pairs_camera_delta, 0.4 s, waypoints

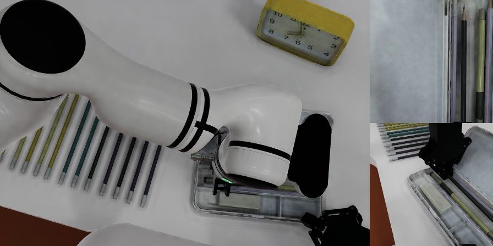R 189 149 718, -59 -21 78, 60 -75 26, 0. L 54 72 752, -4 18 98, -10 98 -18, 5. Camera 752, 0 -33 -94

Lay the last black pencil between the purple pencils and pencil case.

R: position x=+0 y=-1 z=+0 rotation rx=+0.5 ry=+0.3 rz=+0.0 | L: position x=-2 y=-5 z=-7 rotation rx=+0.1 ry=+0.1 rz=+0.1 grip=-3
